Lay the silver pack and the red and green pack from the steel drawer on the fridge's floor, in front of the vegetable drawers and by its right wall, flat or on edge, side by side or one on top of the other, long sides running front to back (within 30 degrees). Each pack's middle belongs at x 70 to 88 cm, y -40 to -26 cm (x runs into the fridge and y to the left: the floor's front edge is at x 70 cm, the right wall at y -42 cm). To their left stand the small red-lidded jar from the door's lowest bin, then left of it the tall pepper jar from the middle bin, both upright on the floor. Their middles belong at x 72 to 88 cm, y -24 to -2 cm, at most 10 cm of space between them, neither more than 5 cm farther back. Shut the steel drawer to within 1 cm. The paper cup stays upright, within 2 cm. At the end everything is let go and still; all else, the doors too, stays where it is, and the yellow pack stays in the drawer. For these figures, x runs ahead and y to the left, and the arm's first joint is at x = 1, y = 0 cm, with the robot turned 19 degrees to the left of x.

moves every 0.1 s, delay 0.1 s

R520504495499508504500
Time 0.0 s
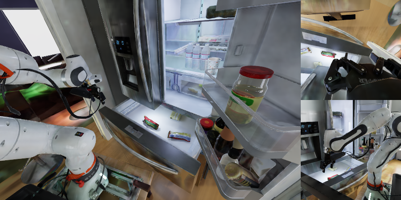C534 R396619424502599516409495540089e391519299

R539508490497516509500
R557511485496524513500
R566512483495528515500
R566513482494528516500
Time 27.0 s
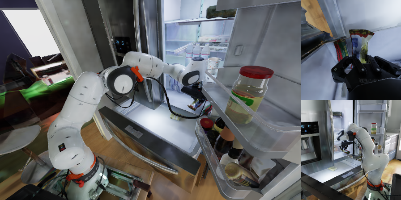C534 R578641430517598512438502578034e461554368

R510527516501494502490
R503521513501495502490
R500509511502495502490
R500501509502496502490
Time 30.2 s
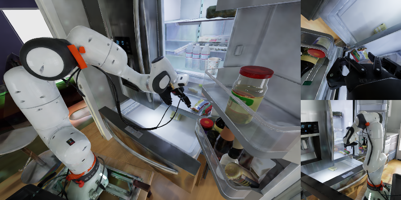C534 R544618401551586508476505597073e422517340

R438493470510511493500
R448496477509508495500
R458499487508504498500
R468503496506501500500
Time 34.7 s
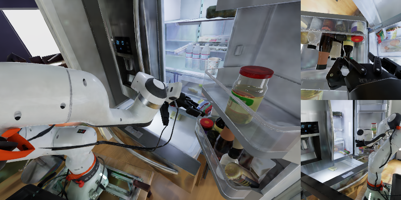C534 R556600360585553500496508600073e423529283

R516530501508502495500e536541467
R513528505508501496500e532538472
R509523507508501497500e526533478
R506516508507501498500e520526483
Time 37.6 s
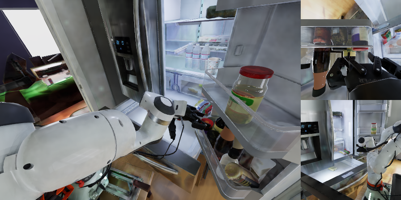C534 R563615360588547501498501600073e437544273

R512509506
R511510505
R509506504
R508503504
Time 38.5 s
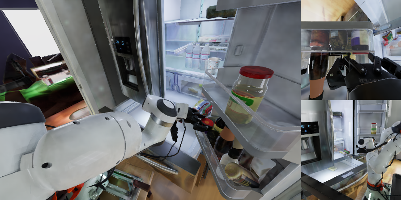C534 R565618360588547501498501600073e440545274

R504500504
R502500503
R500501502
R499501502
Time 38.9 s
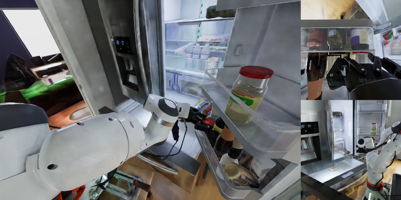C534 R566618361588547501499500600073e441546274

R498501501
R498501501
R498501501
R498501501
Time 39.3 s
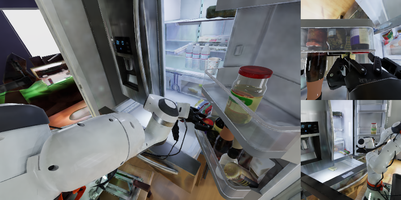C534 R566618361588547502498500600073e441546274

hold
hold
hold
hold
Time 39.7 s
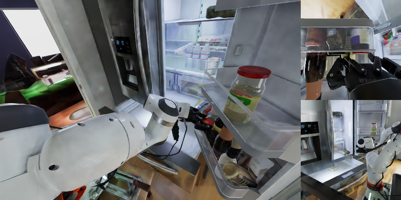C534 R566618361588547502498500600073e441546274

hold
hold
hold
hold
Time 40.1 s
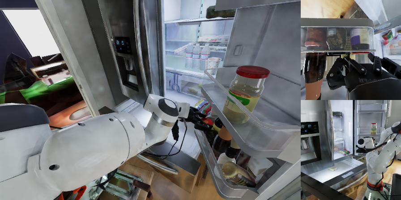C534 R566618361588547502498500600073e441546274

hold
hold
R499500498500500500460
R499500498500500500460
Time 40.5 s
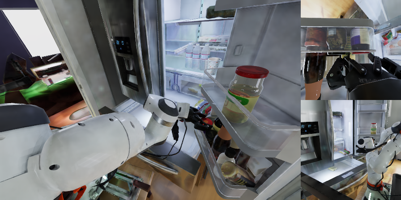C534 R566618362588547502498500600070e441546274

R500500498500500500460
R501499497500500500460
R501499497500500500460
R501499497500500500460
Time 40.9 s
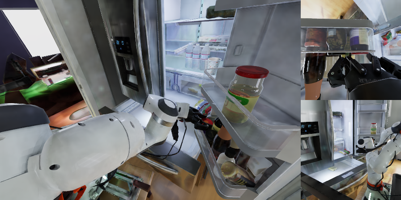C534 R565618362588547502498500600063e441546274

R501499497
R501499498
hold
hold
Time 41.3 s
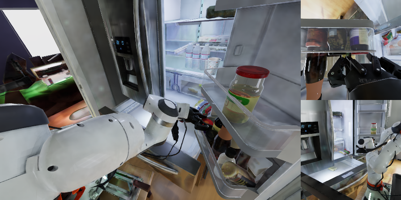C534 R566618361588547502498500600063e440546274

R500492500
R500485500
R501476500
R501467500
R501459501
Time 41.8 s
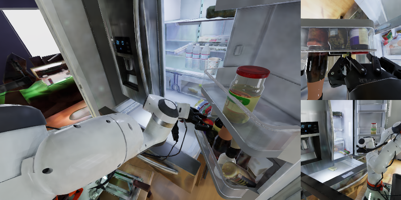C534 R565617360588548502498499600063e439546273

R502455502
R502453502
R503452503
R503452503
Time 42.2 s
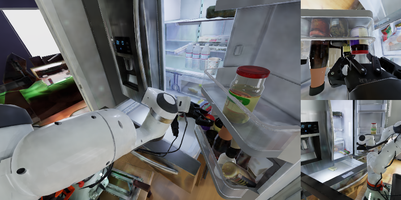C534 R565606360588548503498499600063e435544272

R504453504
R504464504
R504475504
R504484504
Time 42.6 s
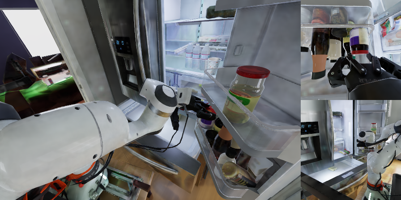C534 R565597360588548503498499600063e432541273

R504488504
R504489503
R503491503
R502495502
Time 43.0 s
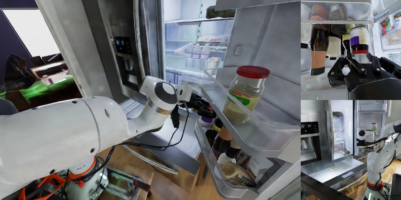C534 R565595361588547502498499600063e431540274

R501498500
hold
hold
hold
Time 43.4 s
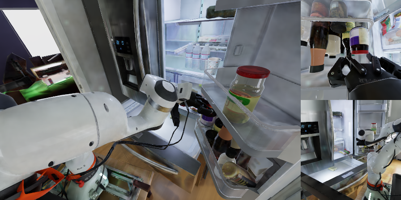C534 R566594361588547502498500600063e431539275

hold
R487500500
R473499502
R457499507500499500490
R444499511500498501490
R446503527500493501490
R453506542501489500490
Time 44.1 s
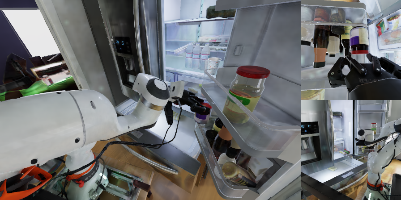C534 R555592365588547505494501600063e426537274

R472512559501484500490
R488516571502481500490
R503518579502480500490
R514520582501480499490
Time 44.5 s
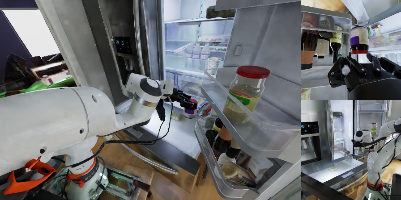C534 R548597383585548520477501597063e431538277

R521519584501480499490
R524518584501479498490
R525518584500479498490
R524519584500479498490
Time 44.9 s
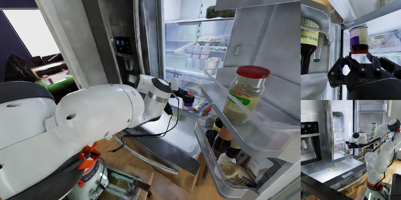C534 R553603407580549536459500591063e449542286

R523520584501479498490
R522522585502478499490
R521527580502479500490
R521532574502481500490
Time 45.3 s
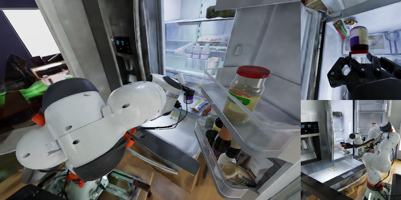C534 R559606430572548550442501582063e464549299

R518539560502485500490
R515544548502488501490
R511547533502492501490
R508548522502494501490
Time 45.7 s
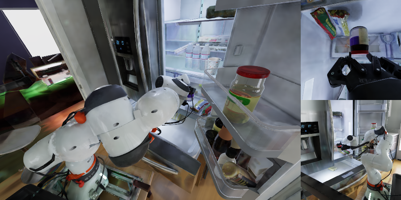C534 R564614443567548557434501575063e474558308

R504542515502496500490
R501535512502496500490
R498528511502497500490
R496523511501497501490
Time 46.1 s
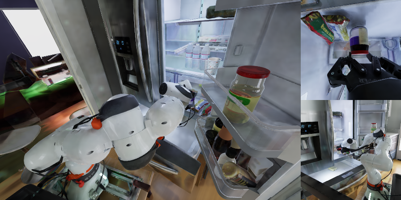C534 R567625445565548559433501574063e478567310

R494517512
R493513512
R493511511
R492510510
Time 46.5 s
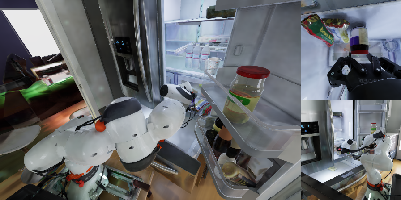C534 R567626446565548559433501574063e479570310

R492511510
R493510508
R496508506
R498504503
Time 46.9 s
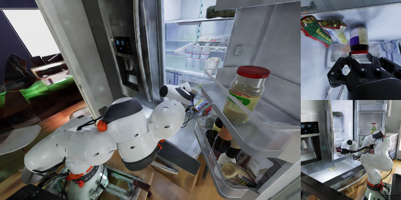C534 R565629448564548560431500572063e480571311

hold
R501498499
R501498499
R500498499
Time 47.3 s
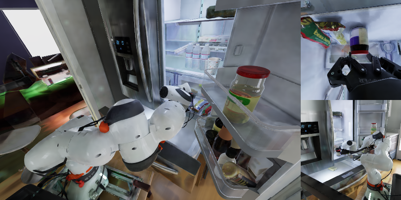C534 R566629448563548561431500572063e480572311

hold
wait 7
R499499499500500500526
R499499499500500500526
R499499499500500500526
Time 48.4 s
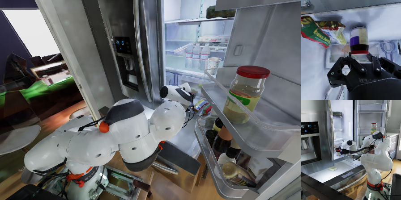C534 R566629448563547561431500572070e480572311

R500500498500500500519
R492493488499501500510
R484482478
R474466465499503500500
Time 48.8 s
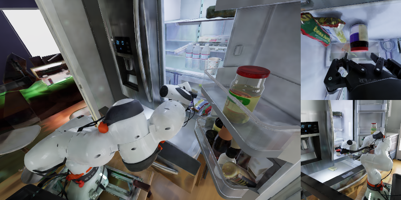C534 R565625448564546562431499572089e478570308

R467456454499505500500
R463450444499511500500
R461449438498515500500
R460451435497519499500
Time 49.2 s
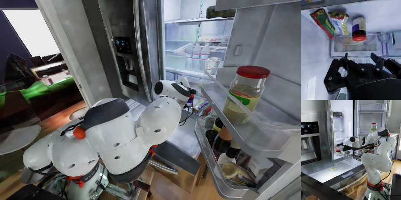C534 R558607435567542561433499574089e469559297

R460453434497520499500
R462455433496521499500
R464457432497521499500
R468458430497521499500
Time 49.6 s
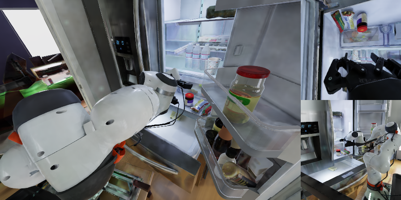C534 R549589421576539552444500583089e453546286

R471459428498521499500
R476460425499521499500
R480459423500521499500
R484460420500520499500
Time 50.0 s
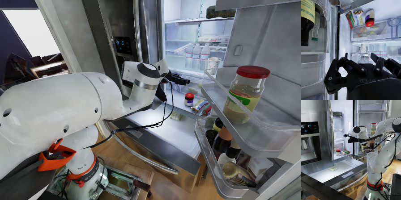C534 R541571399587536535462502592089e428537277

R486460417500518498500
R489461414501517498500
R491463411501516498500
R494466409501515498500
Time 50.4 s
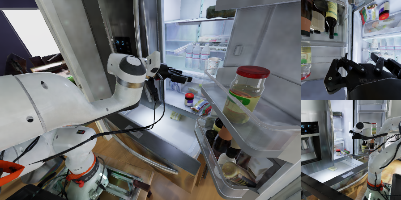C534 R539558376593532519479503598089e411538270

R496468409501515498500
R498470409502515499500
R499472410502514499500
R499474415502513499500
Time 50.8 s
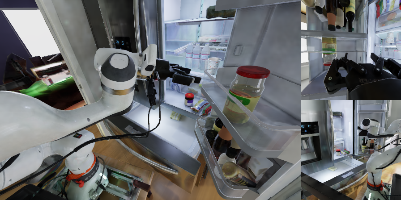C534 R541547350596528507493502600089e398545263

R500475420501513499500
R501477430501511499500
R501480439501510500500
R500487459501507501500
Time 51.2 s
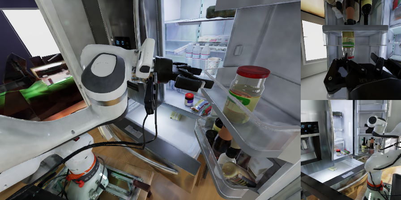C534 R541540329597524497503501600089e390551260

R500494475501505502500
R500500487501503503500
R500502492500502503500
R500502493500502503500
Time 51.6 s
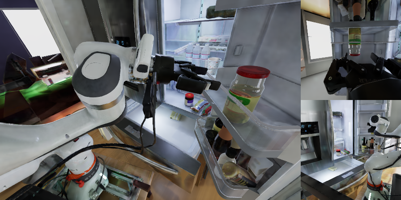C534 R542538325597524494506500600089e388552260

R500502493500502503500
R499500494
R499499497
R499498499
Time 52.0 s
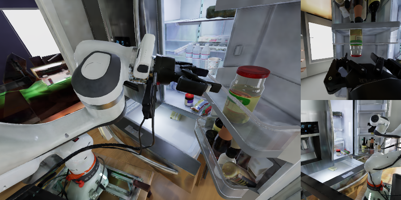C534 R542539323596526493507500600089e388552259

hold
hold
hold
hold
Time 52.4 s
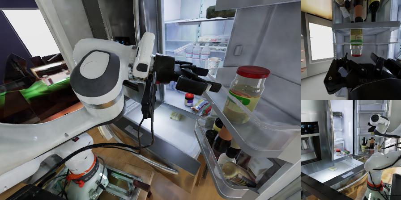C534 R541538323596526493507500600089e389553259

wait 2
R514503498500498500500
R528506497500496500500
R542509497500494500500
R551510498500493499500
R552509500499494498500
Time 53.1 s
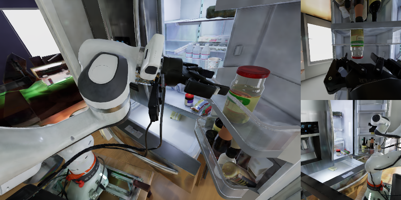C534 R547541322596528495505499600089e394554258

R550508501499496497500
R544506502498497497500
R538505502498498497500
R526501502498499497500
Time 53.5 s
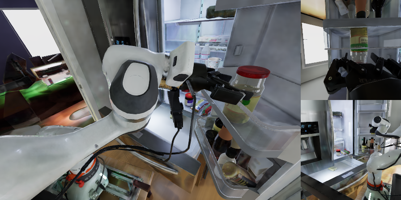C534 R561545321596529500501499600089e405554257

R516499501499500497500
R509497501499500496500
R506497500499500496500
R505498500499500497500
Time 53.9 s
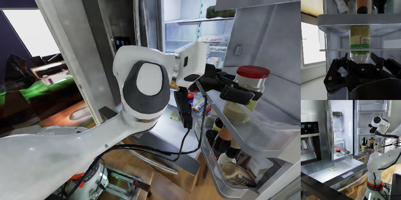C534 R564545322596529499501500600089e409554257

R504498500
R504499500500500498460
R502499500500500498460
R500500499500500499460
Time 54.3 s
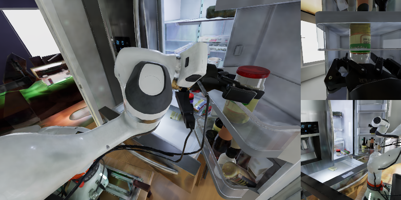C534 R566545322596527500500500600076e409552258

R499500498500501499460
R499500498500501500460
R499500499500500500460
R499500499500500500460
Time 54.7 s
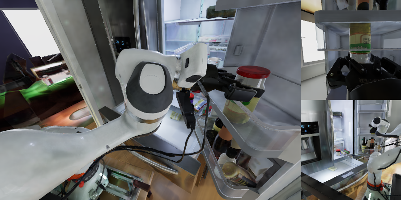C534 R566545322597526499501500600070e409551259

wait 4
R499490499
R499480499
R499467500
R500453501
R501441502
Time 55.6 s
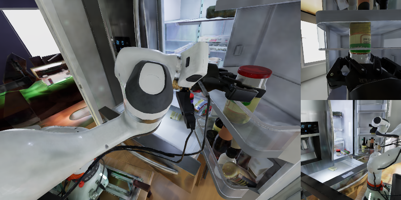C534 R566542321596527500501499600070e409550259

R503434503
R505434504
R506436506
R506451506
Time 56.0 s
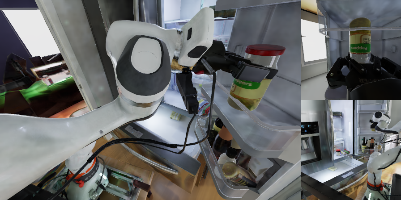C534 R565529320597526500501499600070e409548261

R505466506
R503478505
R502485504
R501486503
